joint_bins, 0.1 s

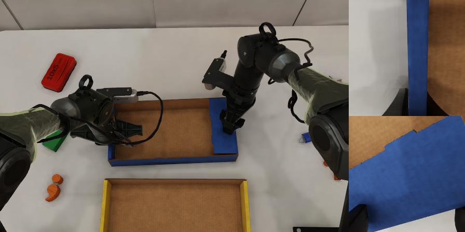R joints 22 121 -84 8 66 -47, 329 -135 66, -23 9 -97, 88 -40 -25, 69. L joints -28 113 -56 2 38 -31, 287 162 23, 3 3 -100, 4 -100 -2, 8. Camera -9 -11 857, 40 2 -92, 0 -100 -2

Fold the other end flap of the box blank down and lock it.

130 125 137 124 117 145 156 128 128 128 128 128 128 0
